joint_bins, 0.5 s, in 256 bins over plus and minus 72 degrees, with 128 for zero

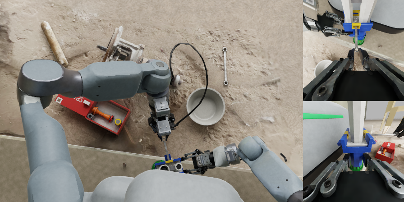R joints -56 50 -26 70 15 40 -62, 139 -34 222, -33 90 -30, 94 35 2, 34. L joints -1 -62 75 -85 -6 -17 68, 235 17 279, -54 -19 -82, -34 94 1, 15. Camera 100 44 1551, 21 3 -98, 14 -99 0

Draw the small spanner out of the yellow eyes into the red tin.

128 128 128 128 128 128 128 0 126 127 130 131 126 125 128 0
